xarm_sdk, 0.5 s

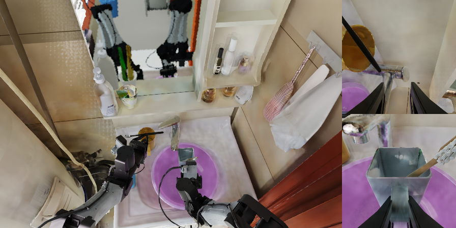R 340 -124 82, 92 -9 -38, -8 -100 6, 18. L 447 45 193, 88 -41 -25, 18 -18 97, 31. Camera -26 2 958, 61 -8 -79, -13 -99 0
right.set_servo_cartesian([340.2, -123.7, 81.6, 171.5, -67.7, 3.3])
right.set_gripper_position(154)
left.set_servo_cartesian([446.9, 45.4, 193.2, 104.2, -4.9, 63.6])
left.set_gripper_position(268)

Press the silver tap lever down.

right.set_servo_cartesian([329.3, -166.3, 141.8, 176.6, -68.1, -1.3])
right.set_gripper_position(0)
left.set_servo_cartesian([403.9, 146.3, 196.0, 103.8, -26.2, 37.3])
left.set_gripper_position(263)
